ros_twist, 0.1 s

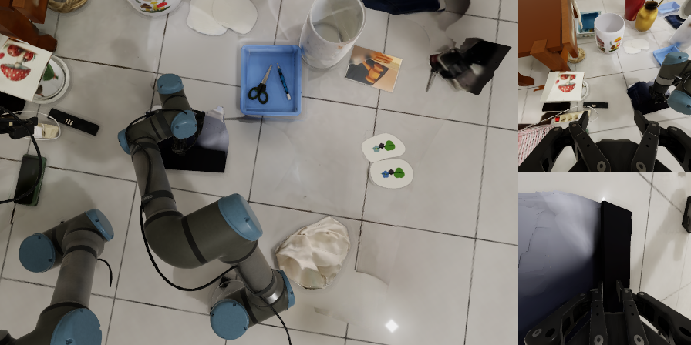R 452 45 32, -49 -13 -86, -84 -22 51, 30. L 372 372 421, 47 2 -88, 1 -100 -2, 87. Camera 346 -280 1342, 9 3 -100, 32 -95 0

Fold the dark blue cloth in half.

right_twist: {linear: {x: 0.005, y: 0.003, z: -0.003}, angular: {x: 0.00, y: 0.00, z: 0.00}}
right_gripper: {position: 0.000}
left_twist: {linear: {x: 0.000, y: 0.000, z: 0.000}, angular: {x: 0.00, y: 0.00, z: 0.00}}
left_gripper: {position: 0.087}
